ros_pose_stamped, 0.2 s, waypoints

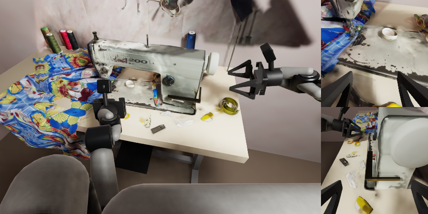R 505 -189 168, 22 94 -26, 97 -23 1, 89. L 517 238 62, 94 5 -35, 6 -100 0, 58. Base. Camera 62 57 494, 70 0 -72, 0 -100 0
right_pose: {position: {x: 0.5049, y: -0.1895, z: 0.1683}, orientation: {x: -0.620, y: -0.494, z: -0.479, w: 0.377}}
right_gripper: {position: 0.0895}
left_pose: {position: {x: 0.5166, y: 0.2382, z: 0.0617}, orientation: {x: -0.820, y: -0.023, z: -0.572, w: 0.015}}
left_gripper: {position: 0.0583}
base: {forward: 0.0000, left: 0.0000, turn_left: 0.000}

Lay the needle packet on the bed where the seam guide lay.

right_pose: {position: {x: 0.5050, y: -0.1895, z: 0.1683}, orientation: {x: -0.620, y: -0.495, z: -0.479, w: 0.377}}
right_gripper: {position: 0.0900}
left_pose: {position: {x: 0.5166, y: 0.2381, z: 0.0619}, orientation: {x: -0.820, y: -0.023, z: -0.572, w: 0.015}}
left_gripper: {position: 0.0592}
base: {forward: -0.0071, left: 0.0070, turn_left: -0.003}
